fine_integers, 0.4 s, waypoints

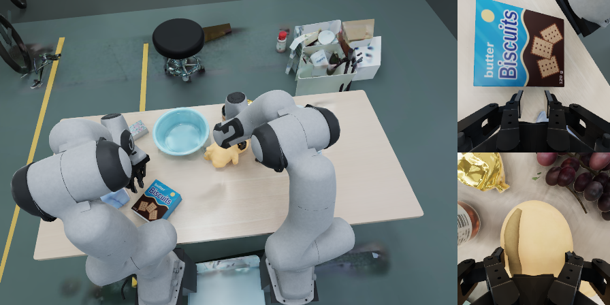R 526 -68 45, 0 0 -100, -86 -51 0, 65. L 303 353 99, -45 -6 -89, -76 55 34, 28. Camera -154 -32 1176, 49 0 -87, -4 -100 -2
52569,-6802,4482,-27259,15588,5,6495,30319,35307,9890,12960,-23656,-2303,2836

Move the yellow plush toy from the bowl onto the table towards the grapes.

52381,-6742,4433,-27254,15588,-2,8478,30325,35304,9895,12958,-23655,-2299,2843
